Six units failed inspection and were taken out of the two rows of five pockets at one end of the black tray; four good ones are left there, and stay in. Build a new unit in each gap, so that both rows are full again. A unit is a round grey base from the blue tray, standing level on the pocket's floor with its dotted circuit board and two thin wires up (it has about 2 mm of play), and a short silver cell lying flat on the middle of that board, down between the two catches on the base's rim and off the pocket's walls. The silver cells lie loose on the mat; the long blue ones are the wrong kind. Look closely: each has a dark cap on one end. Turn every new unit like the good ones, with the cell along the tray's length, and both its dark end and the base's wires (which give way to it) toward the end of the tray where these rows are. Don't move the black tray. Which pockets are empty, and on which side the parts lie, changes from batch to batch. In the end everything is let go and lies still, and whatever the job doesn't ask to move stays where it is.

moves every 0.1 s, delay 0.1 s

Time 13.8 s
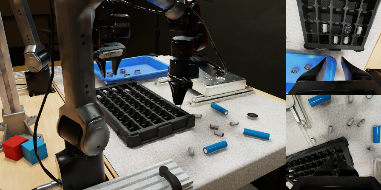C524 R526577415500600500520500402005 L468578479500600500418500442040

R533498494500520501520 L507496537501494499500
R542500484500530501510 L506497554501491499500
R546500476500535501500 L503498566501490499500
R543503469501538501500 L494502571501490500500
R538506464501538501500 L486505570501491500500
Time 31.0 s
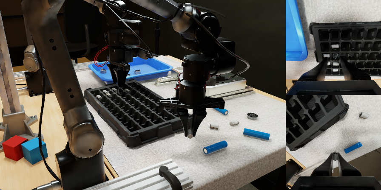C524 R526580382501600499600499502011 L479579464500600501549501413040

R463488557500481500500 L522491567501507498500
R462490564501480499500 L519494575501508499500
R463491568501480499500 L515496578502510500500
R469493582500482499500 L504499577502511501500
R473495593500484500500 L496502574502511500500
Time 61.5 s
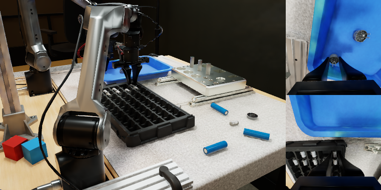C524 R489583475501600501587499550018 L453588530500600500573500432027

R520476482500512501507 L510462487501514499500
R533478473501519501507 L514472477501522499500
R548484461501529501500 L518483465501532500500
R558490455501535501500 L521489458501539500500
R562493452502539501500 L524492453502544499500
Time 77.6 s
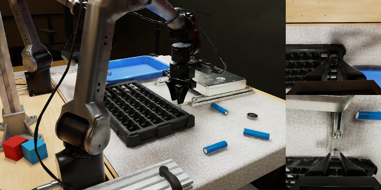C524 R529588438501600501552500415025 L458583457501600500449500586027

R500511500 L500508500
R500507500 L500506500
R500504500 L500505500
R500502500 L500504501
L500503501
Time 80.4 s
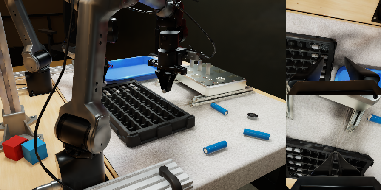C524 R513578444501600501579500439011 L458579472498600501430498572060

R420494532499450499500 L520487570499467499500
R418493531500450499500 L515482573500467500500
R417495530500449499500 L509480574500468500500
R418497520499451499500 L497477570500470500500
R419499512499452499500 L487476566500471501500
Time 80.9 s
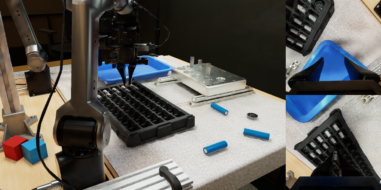C524 R480577457501600501600499506011 L463573501499600500405500532060

R432503504499460499500 L482480552500477501500
R445506499500467499500 L482483540500481501500
R464506498500479499500 L487489525500488501500
R479506499501487500500 L492493516500493500500
R490505500501494500500 L497496509501496500500
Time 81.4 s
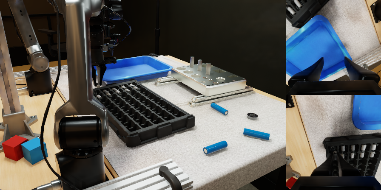C524 R459580457501600501588499548011 L457568516498600498400498509060

R495503500 L499496506
R497500501 L500496504
R497499501 L500496504
R497499500 L500496504
R497499500 L500496504
R497499500 L500497504
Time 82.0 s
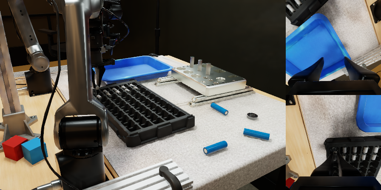C524 R459581457501600501587499549011 L457567517498600499400498508060

R498499500 L500498502
hold
hold
hold
R499502501
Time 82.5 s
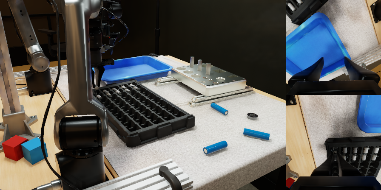C524 R458581457501600501587499549011 L457567517499600499400499507060

R499505502
R499508501
R500511500
R500511499
R500511499
R500508500
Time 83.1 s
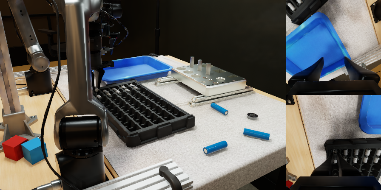C524 R458584457500600502587499550011 L457567517499600499400499507060

R500506500
R500504499
R500503499
R500503499
R500502499
R500502499
hold
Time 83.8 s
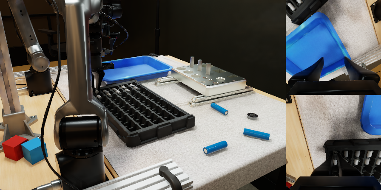C524 R458585457500600502587499550011 L457567517499600499400499507060

hold
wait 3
R500500500500500500514
R500500500500500500507
hold
hold
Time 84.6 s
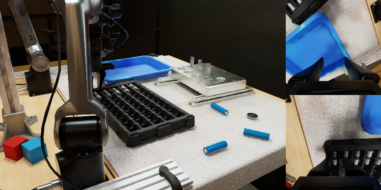C524 R458585457501600502587499550019 L457567517499600499400499507060

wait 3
R500496500
R500491500
R506487496499502500500
R512483492499503500500
R529472491499508501540
R545462491499512501540
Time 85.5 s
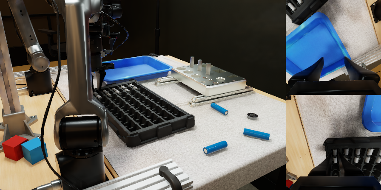C524 R460583455501600499588499548033 L457567517499600499400499507060

R553455493498515501526
R553452496498515501507
R537463498499511501500
R523476497499507501500
R511487497500503501500
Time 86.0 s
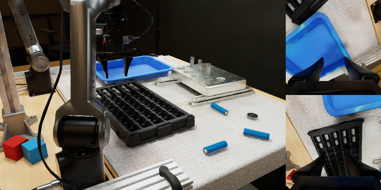C524 R479570454501600496595500531059 L457567517499600499400499507060

R504492498
R501494499
R501494499
R501493499
R501494499
R501494500
R502494500
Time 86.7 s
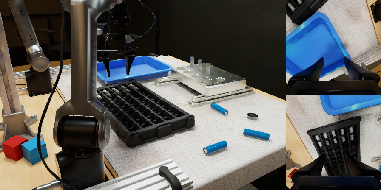C524 R479569454500600496595501531059 L457567517499600499400499507060

R501495501
R501497500
R500499500
hold
hold
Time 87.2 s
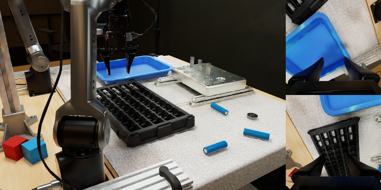C524 R479568454500600497595501530059 L457567517499600499400499507060

hold
hold
hold
hold
hold
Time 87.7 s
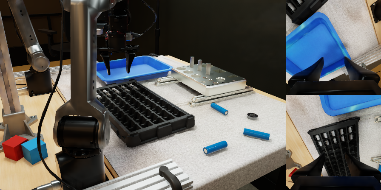C524 R479568454500600497595501530059 L457567517499600499400499507060

hold
hold
hold
hold
hold
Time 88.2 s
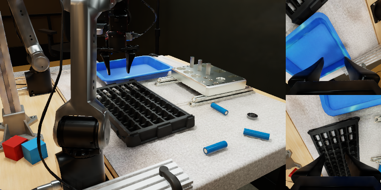C524 R479568454500600497595501530059 L457567517499600499400499507060

done
